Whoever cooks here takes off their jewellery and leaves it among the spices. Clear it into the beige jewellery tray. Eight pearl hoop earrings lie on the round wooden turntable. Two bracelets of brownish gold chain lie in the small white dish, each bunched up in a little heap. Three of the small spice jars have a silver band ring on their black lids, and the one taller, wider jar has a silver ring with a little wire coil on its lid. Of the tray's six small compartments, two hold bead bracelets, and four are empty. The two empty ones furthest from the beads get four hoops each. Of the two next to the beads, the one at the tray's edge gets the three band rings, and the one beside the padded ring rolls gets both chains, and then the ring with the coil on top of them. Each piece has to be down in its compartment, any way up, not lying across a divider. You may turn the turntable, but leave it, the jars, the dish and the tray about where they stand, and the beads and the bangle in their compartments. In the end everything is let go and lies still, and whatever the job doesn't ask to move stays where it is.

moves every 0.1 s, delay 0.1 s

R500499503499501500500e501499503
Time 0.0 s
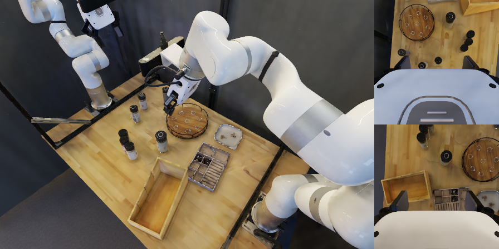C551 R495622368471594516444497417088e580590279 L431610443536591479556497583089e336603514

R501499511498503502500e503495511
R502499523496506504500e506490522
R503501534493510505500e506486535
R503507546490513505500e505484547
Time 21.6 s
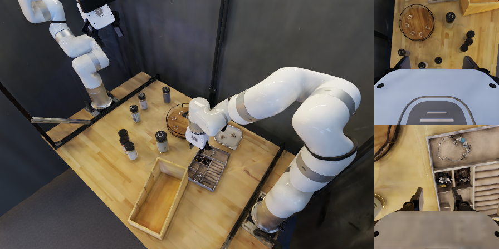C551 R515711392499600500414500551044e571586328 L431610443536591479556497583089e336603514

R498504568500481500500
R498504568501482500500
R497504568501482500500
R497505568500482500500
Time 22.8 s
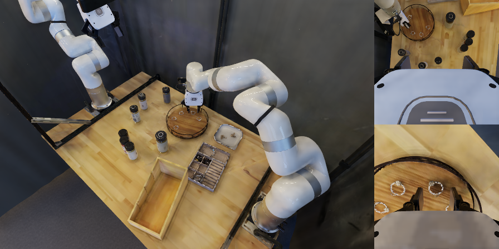C551 R512721455499600500400499499044e557615366 L431610443536591479556497583089e336603514

R500503501
hold
hold
hold
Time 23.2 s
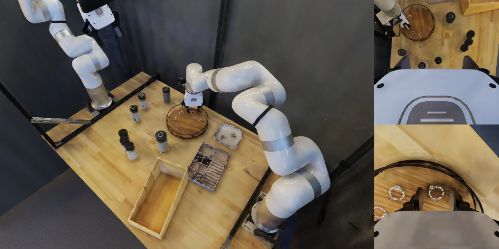C551 R512721455499600500400499499044e556617367 L431610443536591479556497583089e336603514

hold
R500501500
R500502500
R500503500
R500504499
R500504500
R500504500
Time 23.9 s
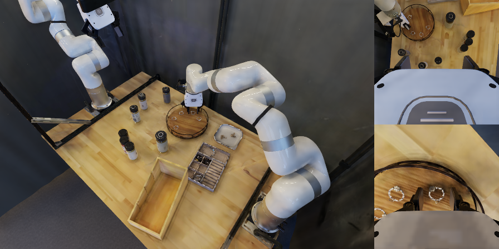C551 R512723455499600500400499499044e556617367 L431610443536591479556497583089e336603514

R500502500500500500474
R500501500500500500474
R500500500500500500482
R500500500500500500494
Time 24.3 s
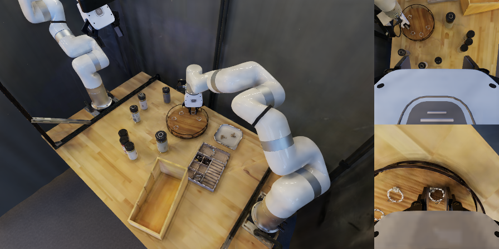C551 R512723455499600500400499499026e556616366 L431610443536591479556497583089e336603514

R500500500500500500494
R500500500500500500494
R500491494500500500504
R500481488
R500476467501503500500
R501479448501507500500
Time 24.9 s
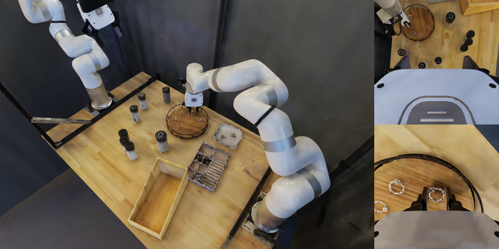C551 R513717449499600501400499502026e558610361 L431610443536591479556497583089e336603514

R502487435499511499500
R504492434499515499500
R505496432500517500500
R505498433500518500500
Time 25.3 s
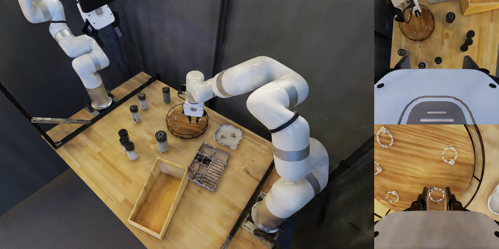C551 R513713420499600501404499528026e563595343 L431610443536591479556497583089e336603514

R505499432499518499500
R505499433499519500500
R504499433500520500500
R505499433500520500500
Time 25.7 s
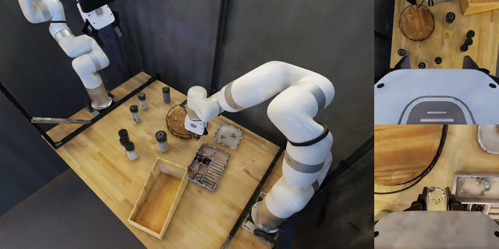C551 R515713396500600501416499554026e569587330 L431610443536591479556497583089e336603514

R503499433499517500500
R503499433499516500500
R502501435500514500500
R503503438500512500500
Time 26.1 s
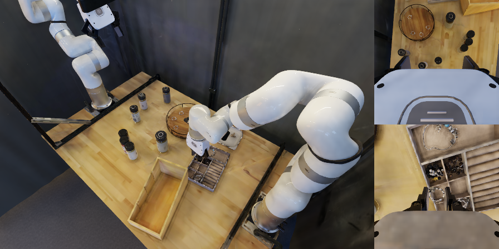C551 R516713366499600500435499576026e578583318 L431610443536591479556497583089e336603514

R503513452500508500500
R502521466500503500500
R503523481500501499490
R502520492
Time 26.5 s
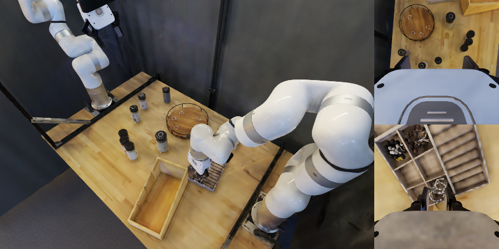C551 R516720355499600501440498580026e580583315 L431610443536591479556497583089e336603514

R502511498499500499520
R502504499499500499520
R500500500500500500515
hold
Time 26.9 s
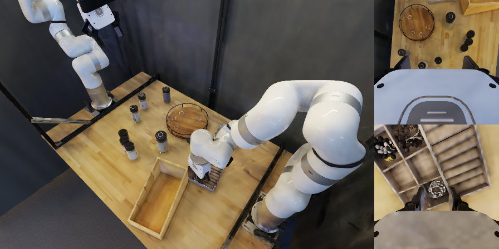C551 R517722354500600500440499580044e577583317 L431610443536591479556497583089e336603514

hold
hold
R500488502
R500475503
R497468526501498501500
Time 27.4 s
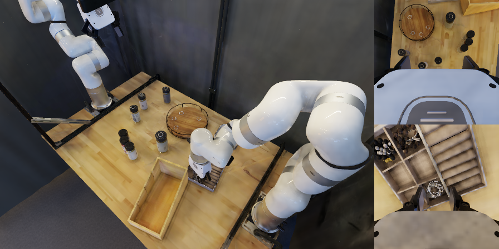C551 R518718354501600500440501580044e579583316 L431610443536591479556497583089e336603514

R499469546501496501500
R500481562501496501500
R501493568501494501500
R504501570500494500500
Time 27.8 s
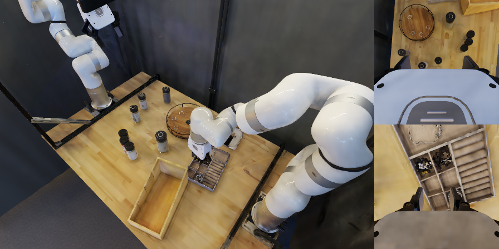C551 R518710380500600501430499572044e577584320 L431610443536591479556497583089e336603514

R504502570500494500500
R504503570500493500500
R504503569500492500500
R504503570500493500500
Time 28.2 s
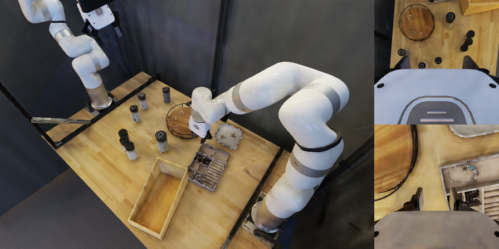C551 R519711404500600500423500563044e569588333 L431610443536591479556497583089e336603514

R504504570500493500500
R503508568501493500500
R502511566501494500500
R502516552500496500500
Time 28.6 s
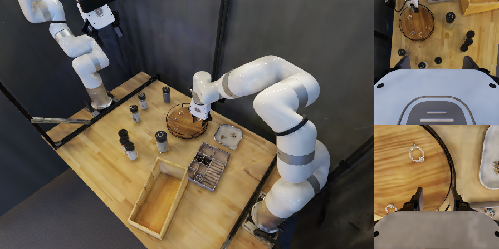C551 R520713432500600500416500554044e562597348 L431610443536591479556497583089e336603514

R501519542500498500500
R500520523
R500518512
R499510503
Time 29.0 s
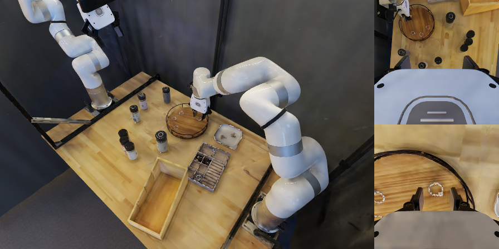C551 R521721443500600500415499553044e559605357 L431610443536591479556497583089e336603514

R500504501
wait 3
R499501500
R499502500
R500503500
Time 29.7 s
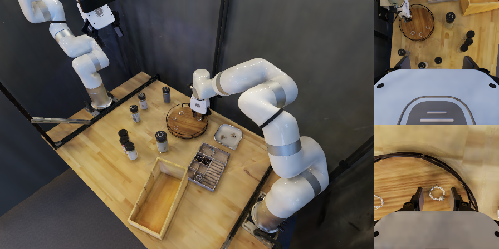C551 R521722444500600500415500553044e558607358 L431610443536591479556497583089e336603514

R500503500
R500503500
R500503500
R500502500500500500475
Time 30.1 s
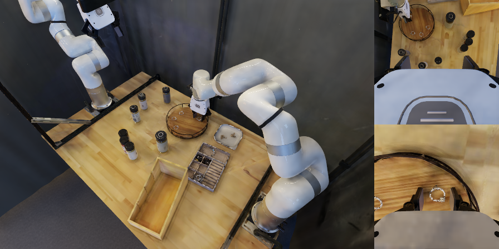C551 R521723444500600500415500553044e558607359 L431610443536591479556497583089e336603514

R500500500500500500475
R500500500500500500482
R500500500500500500493
R500500500500500500493
